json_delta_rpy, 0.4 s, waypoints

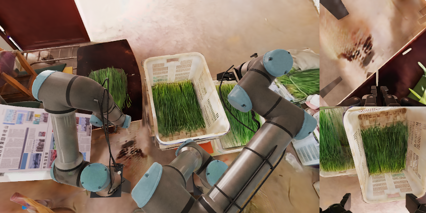R 377 -326 606, 47 3 -88, -1 100 3, 88. L 430 303 59, 0 0 -100, 50 87 0, 11. Camera -97 8 1248, 47 -3 -88, -2 -100 2

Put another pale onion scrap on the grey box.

{"left": {"position": {"x": -10.8, "y": 8.2, "z": -51.0}, "rotation": {"roll": 0.0, "pitch": 0.1, "yaw": -0.1}}}
